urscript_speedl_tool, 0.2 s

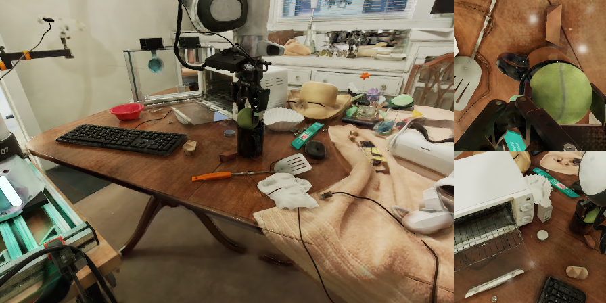R 54 238 650, -2 100 -3, -56 1 83, 56. Camera 353, -1 47 88, 100 2 0

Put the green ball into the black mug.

speedl(in_tool([0.000, 0.000, 0.000, 0.01, 0.01, 0.00]), a=5)
rq_move(206)
